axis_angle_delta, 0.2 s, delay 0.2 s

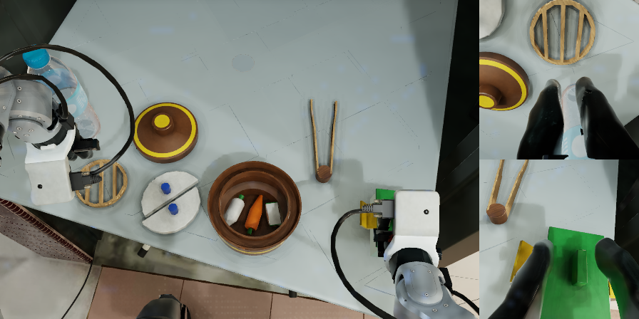R 314 -238 97, 85 -8 -52, 2 -98 19, 30. L 343 237 113, 15 3 -99, -22 97 0, 11. Camera 88 -32 681, 43 5 -90, 11 -99 0

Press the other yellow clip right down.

right position: 0.1 1.9 0.2; rotation: -0.98 0.04 0.21 20.0; gripper: 2.9
left position: 0.0 0.0 0.0; rotation: 0.13 0.99 0.06 0.1; gripper: 1.0
